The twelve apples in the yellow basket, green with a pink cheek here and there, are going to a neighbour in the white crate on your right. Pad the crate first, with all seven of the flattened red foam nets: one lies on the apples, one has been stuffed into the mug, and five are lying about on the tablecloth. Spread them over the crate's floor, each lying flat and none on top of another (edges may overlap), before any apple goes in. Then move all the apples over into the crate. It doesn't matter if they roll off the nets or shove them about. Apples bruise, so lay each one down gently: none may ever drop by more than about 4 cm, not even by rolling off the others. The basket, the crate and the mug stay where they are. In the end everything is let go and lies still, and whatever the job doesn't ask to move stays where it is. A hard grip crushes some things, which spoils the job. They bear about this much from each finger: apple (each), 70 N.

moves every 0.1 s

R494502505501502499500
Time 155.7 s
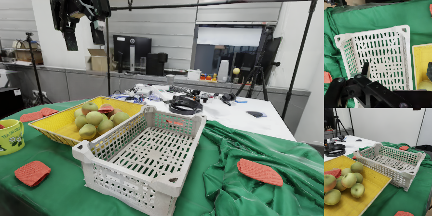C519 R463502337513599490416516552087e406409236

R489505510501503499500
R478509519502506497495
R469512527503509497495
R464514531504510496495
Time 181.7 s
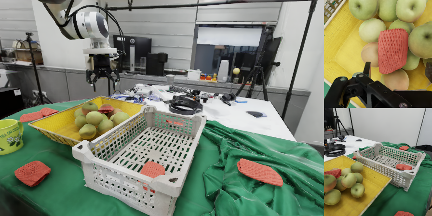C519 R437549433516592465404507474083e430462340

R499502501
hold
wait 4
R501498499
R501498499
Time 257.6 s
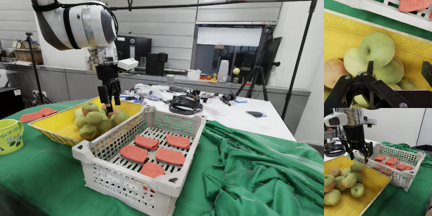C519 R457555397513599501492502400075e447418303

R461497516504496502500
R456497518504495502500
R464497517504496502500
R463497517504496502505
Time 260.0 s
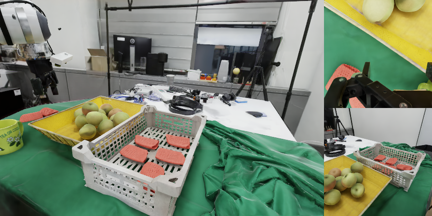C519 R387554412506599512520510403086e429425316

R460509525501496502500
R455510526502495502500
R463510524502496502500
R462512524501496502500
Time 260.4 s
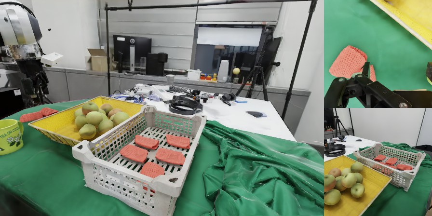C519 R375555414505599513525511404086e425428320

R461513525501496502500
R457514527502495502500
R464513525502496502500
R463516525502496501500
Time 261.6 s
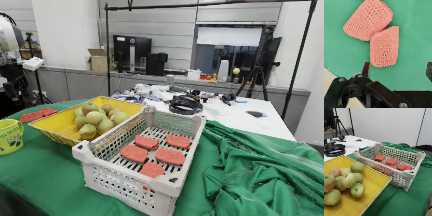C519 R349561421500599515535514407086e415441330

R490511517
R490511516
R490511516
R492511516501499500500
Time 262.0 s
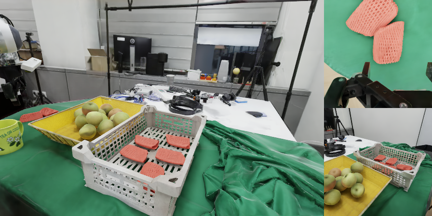C519 R347562422500599515536514408086e414443331

R495510515
R498509514
R500508514
R500508513
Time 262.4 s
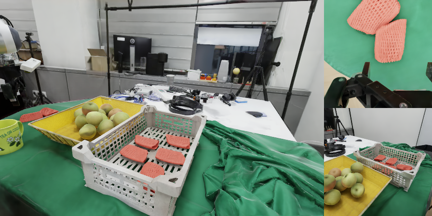C519 R345562423500599515536515408086e413444331

R500508513
R500507511
R499506507
R499503504
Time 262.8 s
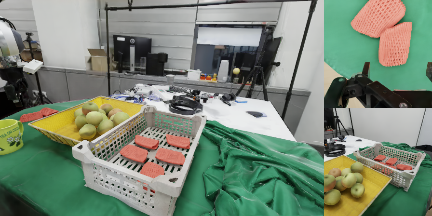C519 R345564425500599516536515408086e412446332

hold
hold
R501497499
R501498498
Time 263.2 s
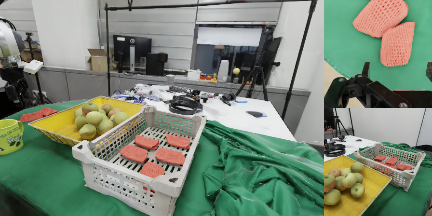C519 R345565426500599516537515408086e412447333

R501498498
R501499498
R501499498
R501498498
R501498498
R501499498
R502508497
R504518496500501499500
R505530497501502499500
R504536498
R500532500502503501500
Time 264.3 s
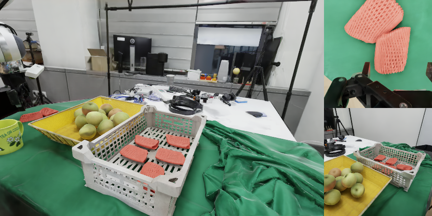C519 R348571425503599515537513408086e411449334

R497530504502503502500
R496526507502503502500
R495523509502502502500
R494519510503502502500
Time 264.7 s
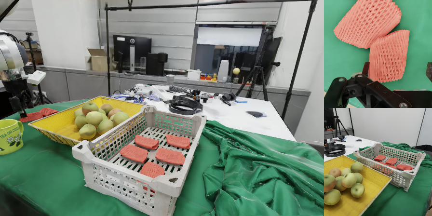C519 R349577424504599515537512408086e410452335

R493517511503502503500
R493516511503502503500
R493516510502502503500
R494516510502502503500
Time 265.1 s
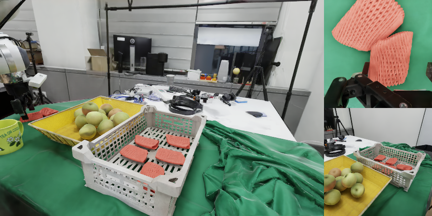C519 R349580425503599515537513408086e410454336

R494517510502502503500
R494516510503502502500
R493513509503502502500
R493510508503502502500
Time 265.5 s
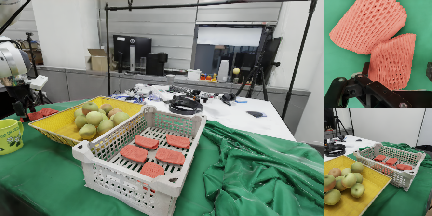C519 R349582426504599515537513408086e409456337

R492508508502502503500
R493507507502502503500
R494507507502502503500
R495507505502502502500
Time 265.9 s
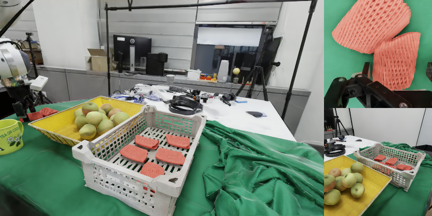C519 R348583427502599516536514408086e409457337

R496505504
R498503502
R499500501500500500460
R500498501500500500460
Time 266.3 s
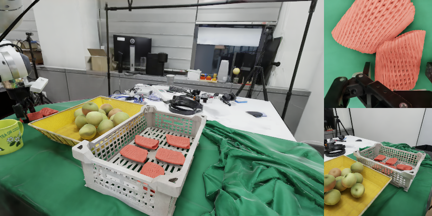C519 R347585427501599517535516408079e409459337

R501498500500500500460
R501498499500500500460
R501499498500500500460
R501499498500500500460
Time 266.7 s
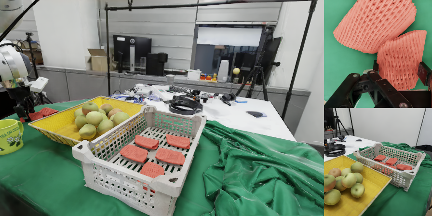C519 R347584428501598517535516408061e409459337

R501499498500500500460
R501499498500500500460
R501499498
R501499498
R501499498
R501499498
R501499498
R502499498
R502499498
R502499498
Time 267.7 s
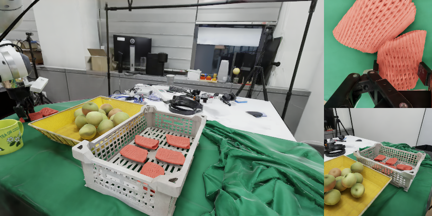C519 R347585428501598517535516408061e409459337

R502499499
hold
hold
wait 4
R500486500
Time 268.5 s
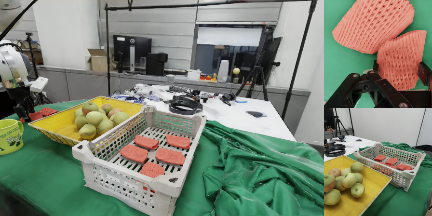C519 R348584427502598518535516408061e409458337

R500473500
R508453494498502501490
R516437486496505501490
R526429477494507501490
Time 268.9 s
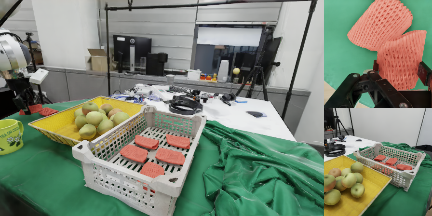C519 R349572429501598519532518407061e412450334

R533425471493508501490
R540430464493508501490
R545436460492508501490
R545451459493506501490
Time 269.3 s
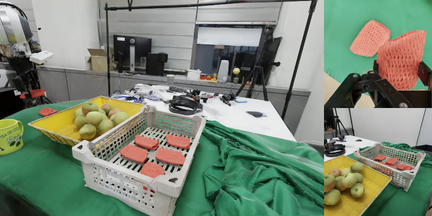C519 R361552423501599515521515403061e419434325

R542463460493505501490
R538471462494504502490
R526480469494502502490
R525483471495501502490
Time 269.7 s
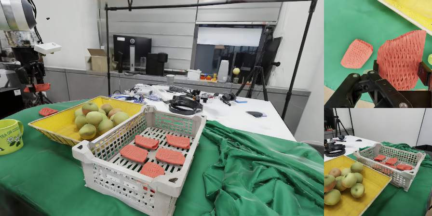C519 R374544414501599511514511402061e425424315

R526485472496501502490
R530485471496502503490
R523486477497501503490
R524488478498501503490
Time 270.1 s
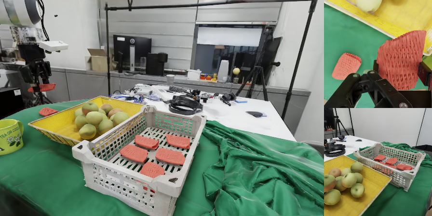C519 R385542407502600507509507401061e427418308

R524490477498500503490
R527492475498501504490
R521492481499500504490
R522491481499500504490
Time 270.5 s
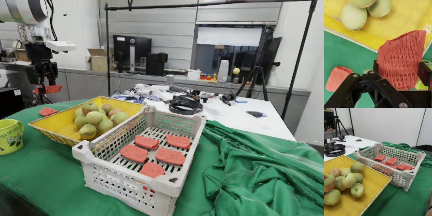C519 R395542400501600504504504400060e429414302

R523491480499500504490
R527491478499501504490
R520491484500500503490
R522491484501500503490
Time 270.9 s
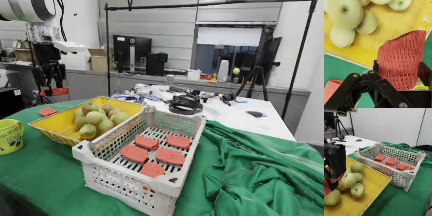C519 R406542393500600502500502400060e429411296

R522491483500500503490
R526491480500500503490
R519491485500499503490
R521491485501500503490
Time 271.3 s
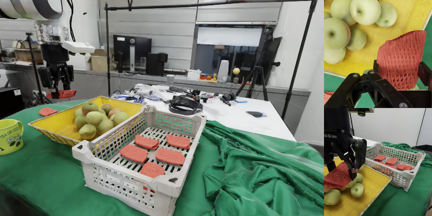C519 R416541386499600500496500400060e428408290

R522491485501500503490
R527491483501500503490
R520491488501499503490
R522491488501499503490
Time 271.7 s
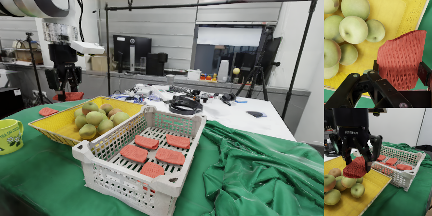C519 R426541380498600499491498400060e426407284

R524492487501498503490
R528492484501498503490
R522492489501498502490
R523492488501498502490
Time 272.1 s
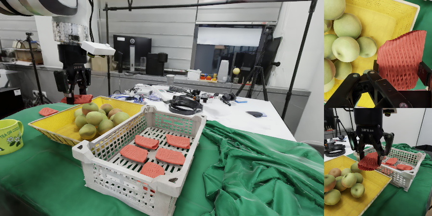C519 R436541373498600498488498401060e424405280

R523492487501498503490
R527492485500499503490
R521492489500498503490
R522492488500498503490
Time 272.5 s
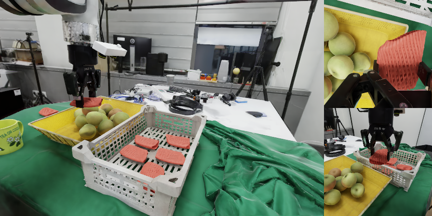C519 R446541367497600498485497401060e423405277

R523492486500498504490
R527492483499499504490
R520492488499499504490
R521492487499499504490
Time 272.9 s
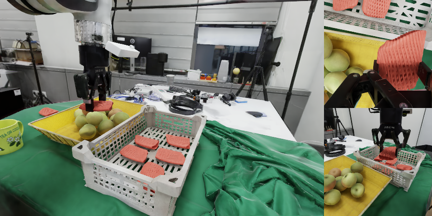C519 R456541360497600497482496402060e423404275

R522492486499500504490
R526492483498501504490
R520492488499500504490
R520496486498502505490
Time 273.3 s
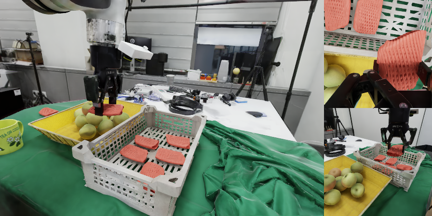C519 R465541353495600495476494403060e424404274

R520500483497504505490
R520503481496505505490
R516516486497503505490
R511528492497502504490
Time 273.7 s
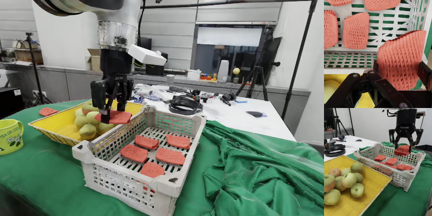C519 R472544345492599492467490406060e426404274

R507539497497501504490
R504536505498500504490
R503540509499500504490
R503543512500500503490
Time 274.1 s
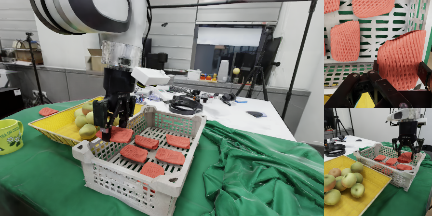C519 R473554341490599489465486407060e434406278

R504548513500501503490
R503540513
R502539514500500503490
R503535516500500502490
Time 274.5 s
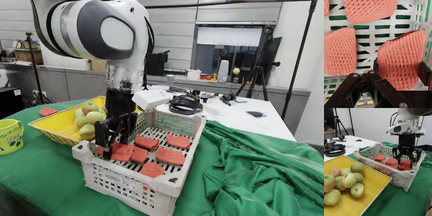C519 R474565339489599488462485409060e444409284

R503532518500500502490
R503529519
R502524519
R502521520
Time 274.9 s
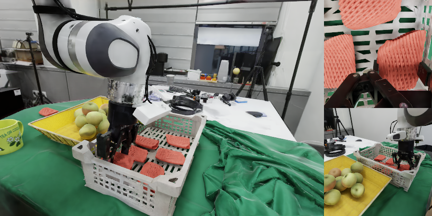C519 R474573339488598488461484409060e451413288

R501518520
R501516519e513513519
R501516518
R500519518
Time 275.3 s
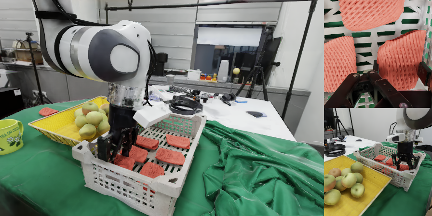C519 R474574339488598487460484410061e452414290

R500521518
R500523519502498502490
R500523519502498502490
R500522519502498502490
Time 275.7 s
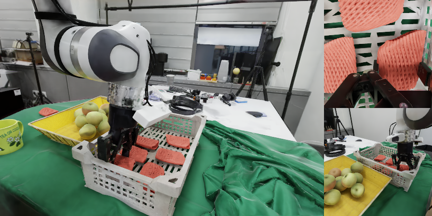C519 R475574339489598487460483410061e451414290

R500522519502498502490
R500522519502497503490
R500522519502497503514
R499522519502497503509
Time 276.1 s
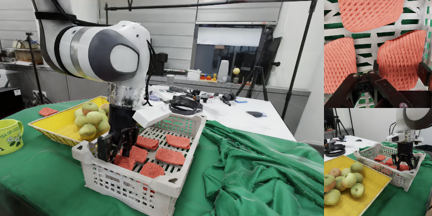C519 R475574339489599487459484410063e451414291

R499522519502497503509
R499522517501497503505
R498520514501497503500
R498520514501497503500
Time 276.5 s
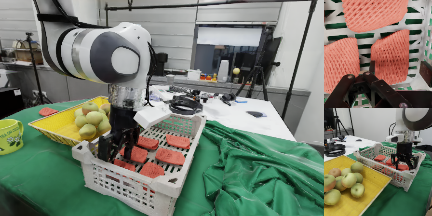C519 R475575340489599488459484410070e452414291

R498520514501497503500
R498520514501497503500
R498520514501497503500
R498520514501497503500
R498520514501497503500
R498520514501497503500
R498520514501497503500
R498520514501497503500
R498520514501497503500
R498520514501497503500
R498520514501497503500
R498520514501497503500
R498520514501497503500
R498520514501497503500
R498520514501497503500
R498520514501497503500
R498520514501497503500
R498520514501497503500
R500500500500500500500
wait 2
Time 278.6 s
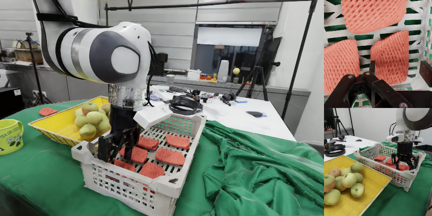C519 R475575339489599488458484411070e452414291

R499501502
R498501504
R498501505
R499501505
R501489510
R503477516
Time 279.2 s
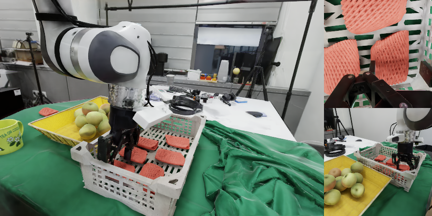C519 R475574340489599488458484411070e451413290

R498456524
R493437528501499500500
R484440533502499500505
R477450535502499499505
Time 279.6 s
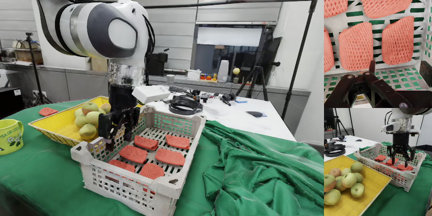C519 R473562348491599490459487410073e443410286

R472464535502499499500
R466479534
R463488534
R461493535500502501500
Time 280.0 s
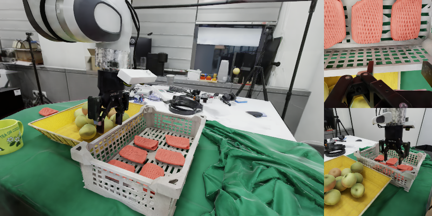C519 R464556357494599492460490409075e437408285

R469495528500503502500
R469497529500503502500
R468498531500503502500
R463499536500503502500
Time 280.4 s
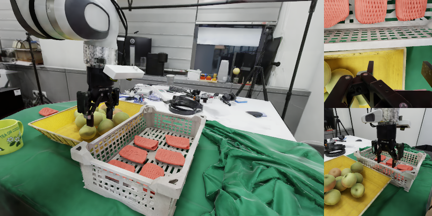C519 R455554364494600493459491409075e435408287

R469500532
R468500532500501502505
R468500533500501501505
R465500536
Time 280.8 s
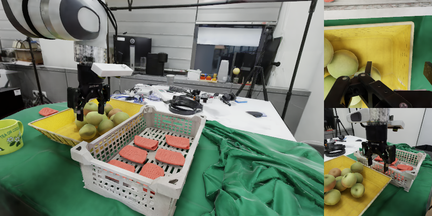C519 R445554371494600494459492409080e435409290

R471500531
R470501532
R469501533
R465501535
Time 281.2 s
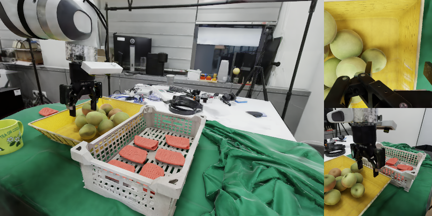C519 R435554379494600496459494409080e435411294

R471501530
R469501530498502500500
R469500531
R465500534499502500500
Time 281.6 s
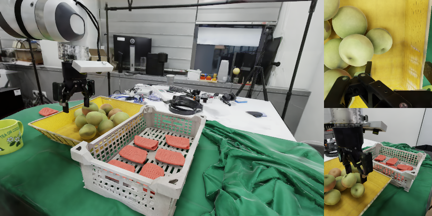C519 R426554387495600496459495409080e435413299

R471500529
R470501529
R469501531498501500500
R466501534
